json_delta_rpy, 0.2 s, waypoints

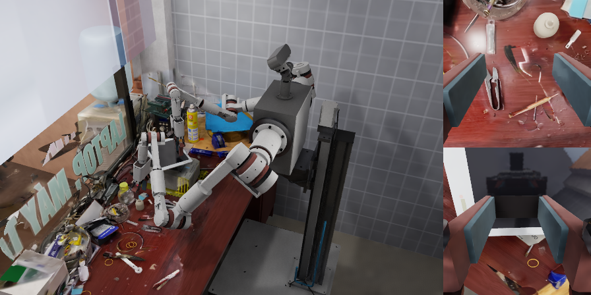R 566 -46 207, 0 -1 -100, 75 -66 0, 38. L 615 251 154, 18 0 -98, 0 -100 0, 58. Base. Camera -269 1423 1375, 32 -76 -56, -92 -38 0

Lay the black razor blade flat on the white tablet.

{"right": {"position": {"x": 29.3, "y": -12.0, "z": -5.6}, "rotation": {"roll": -0.3, "pitch": -0.1, "yaw": -0.3}, "grip": 0.42}, "left": {"position": {"x": 0.2, "y": 0.0, "z": 0.0}, "grip": 0.75}}
